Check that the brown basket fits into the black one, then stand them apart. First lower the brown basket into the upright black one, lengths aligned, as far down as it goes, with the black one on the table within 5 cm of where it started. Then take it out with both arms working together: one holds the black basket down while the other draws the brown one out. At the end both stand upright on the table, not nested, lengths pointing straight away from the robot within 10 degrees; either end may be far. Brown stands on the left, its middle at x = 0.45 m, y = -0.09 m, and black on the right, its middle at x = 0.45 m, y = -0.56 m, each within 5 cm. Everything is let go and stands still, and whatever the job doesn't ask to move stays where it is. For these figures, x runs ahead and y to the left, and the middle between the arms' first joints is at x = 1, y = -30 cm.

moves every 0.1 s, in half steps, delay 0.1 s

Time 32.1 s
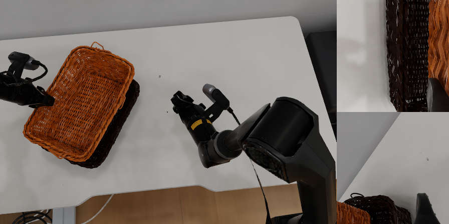C568 R509703339469550581560576476032 L423700334541590516587468462013

R428526492501498512500 L495570508
R429526490501498512500 L495564508
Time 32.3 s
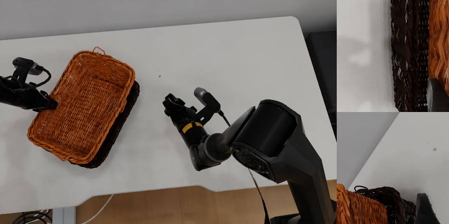C568 R503706339467548581558578477032 L423706334541590516587467462013

R429526486501496514500 L495540506
R431526484501496514500 L495520506
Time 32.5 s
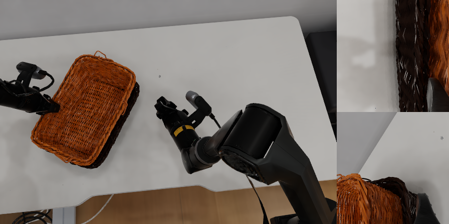C568 R497708337465547581556580478032 L423711334541590517587468462013

R453516490499498510500 L496508504
R457514490499500508500 L494508503
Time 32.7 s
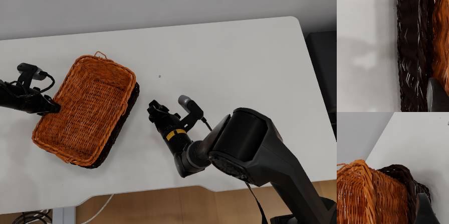C568 R492710336462546580553582478032 L423712335541589517587468462013

R461512490499500508500 L494508503
R459516488499498508500 L494508503
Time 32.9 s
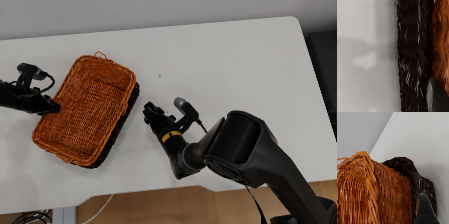C568 R489711335461545580552583478032 L423712335541589517587468462013

R471510491499498508500 L494506501
R474508494499500506500 L496506502
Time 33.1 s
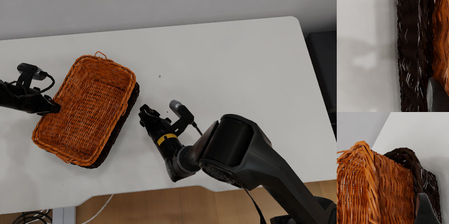C568 R486713334460545580551584478032 L423712335541589517587468462013

R476506494499500506500 L496506502
R476506494 L496506502
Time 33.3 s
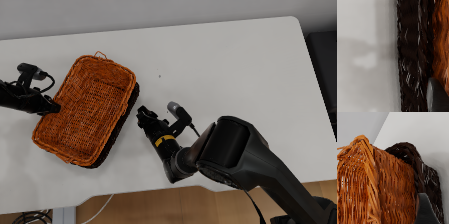C568 R484713333459545580549584478032 L423712335541589517587468462013

R478506494499498506500 L496504502
R480504496 L496504500
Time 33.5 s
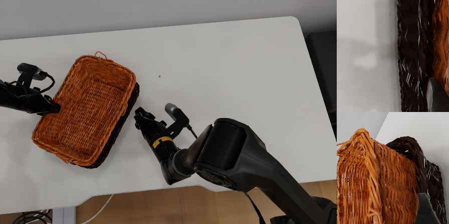C568 R483714332458544579549585478032 L423712335541589517587468462013

R482504496 L496504500
R478504494502498504500 L496504502
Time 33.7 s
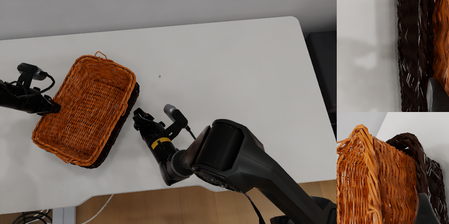C568 R482715332458544579548585478032 L423712335541589518587468461013

R484504497 L496504500
R490502499 L496504500
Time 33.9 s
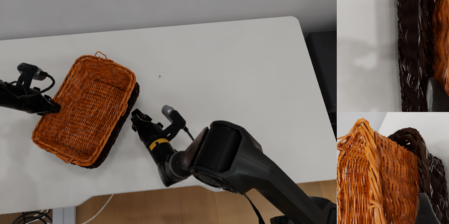C568 R480715331457544579547585479032 L423712335541590518587468461013

R494500501 L496502500
R496498502
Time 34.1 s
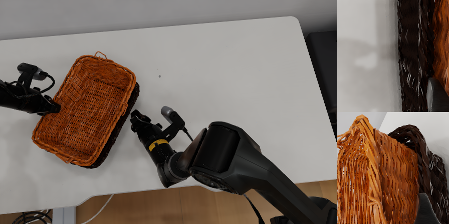C568 R480715331457543579547586479032 L423712335541590518587468461013

hold
hold
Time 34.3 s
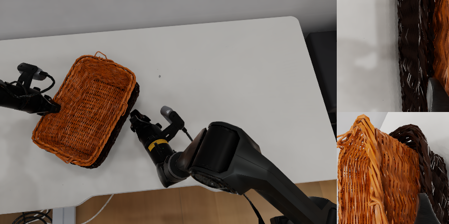C568 R479715331457543579547586479032 L423712335541590518587468461013

hold
R485504507
R471510513500502500500
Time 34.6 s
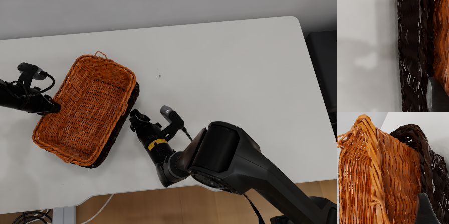C568 R479715331456543579546586479032 L423712335541590518587468461013

R460516517
R459524514
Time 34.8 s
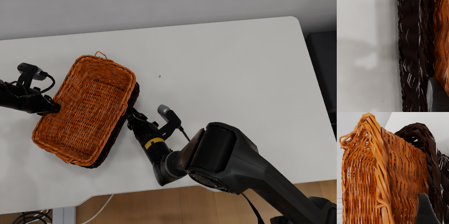C568 R476715333457541580544587480032 L423712335541590518587468461013

R465528511496498496500
R471528507496498496500
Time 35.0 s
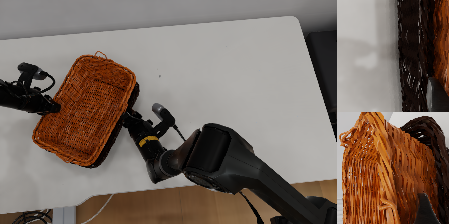C568 R473716335457541581544587480032 L422712335541590518587469461013

R482520502496498496469
R486510501496498496469
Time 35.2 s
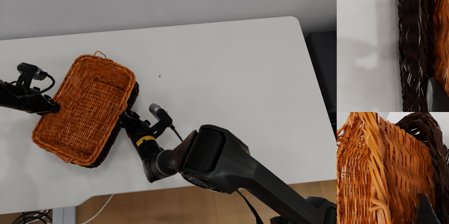C568 R471719336458541581544587479024 L422712335540590518587469461013

R492504497496496496483
R492502497498496498488
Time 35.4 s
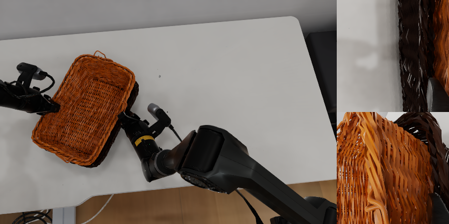C568 R471719336458542581545587478013 L422712335540590519587469462013

R494502495498496498488 L502502496
R494502497498496498488 L502502496
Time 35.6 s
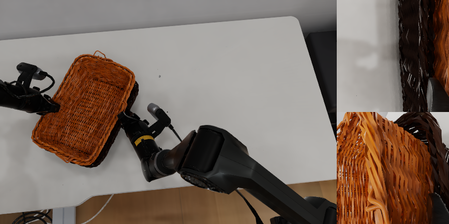C568 R471719336458542581545587478013 L422712335540590519587469462013

R494506497 L500476498
R494510497 L498452500
R494510495 L492426503
R498510496 L489402507
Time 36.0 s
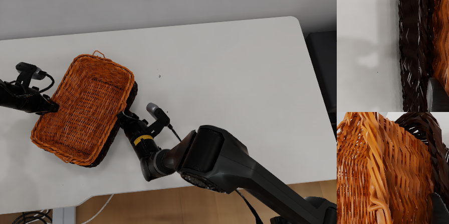C568 R470719336458542580545586479013 L421711335538591518588471462013

R502510496 L495404510501502494490
R504510496 L501394508503504494490
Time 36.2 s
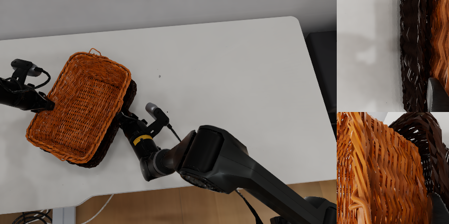C568 R469719336457542580546586479013 L419707335537591517589471464013

R504510496 L508392503503504492490
R504510496 L512400501503504492490
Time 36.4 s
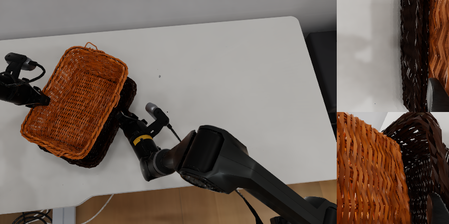C568 R469719336457542580546586479013 L418701336536592517589471464013

R504510496 L512404499503504492490
R504508498 L514410497503506494490
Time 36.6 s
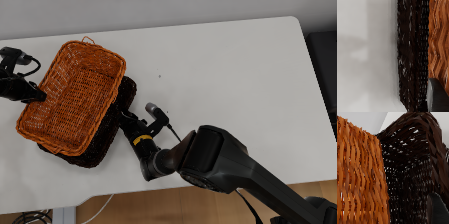C568 R469719336457542580546586479013 L417696337537591518589471464013

R504508498 L514416497503506494490
R504508498 L514426497503506494490
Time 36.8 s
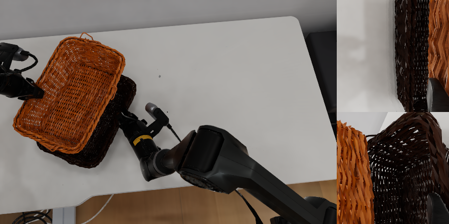C568 R469719336457542580546587479013 L417692337537591517589471464013

R504498498 L514440495503506492490
R504490498 L514452495503506492490
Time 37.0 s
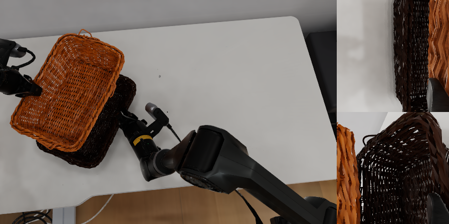C568 R469719336457542580546587479013 L417689337536591517589471464013

R504486498 L514458495503506494490
R504482498 L514458497503506494490
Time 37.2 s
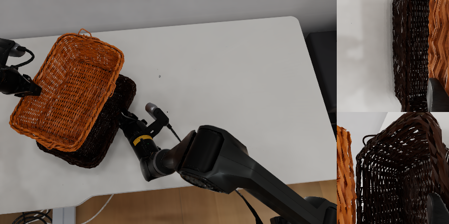C568 R469719336457542580546586479013 L417689337537591517589471464013

R502476500 L514460497503506494490
R500470502 L516460497505506494490
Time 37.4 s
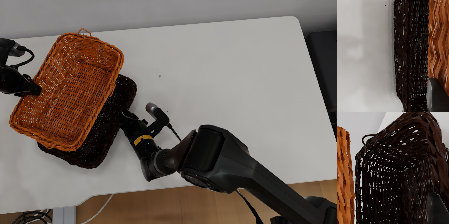C568 R470719335457543579547586479013 L417688337537591517589471464013

R500468502 L514466497503504494490
R500468504 L512478497502504496490
